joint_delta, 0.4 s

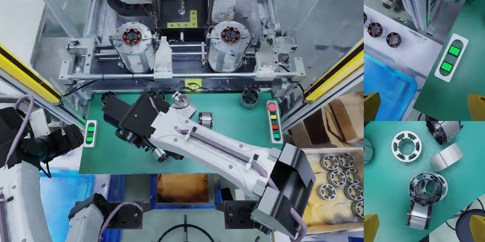R joints 59 106 92 -79 19 99, 217 32 363, 26 -19 -95, -63 -78 -2, 86. L joints 34 59 44 -51 4 8, 201 354 341, 38 17 -91, 43 -90 1, 85. Camera 45 -3 944, 34 1 -94, -1 -100 -1

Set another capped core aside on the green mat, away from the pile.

R504518483522506513501 L439470527480489469501
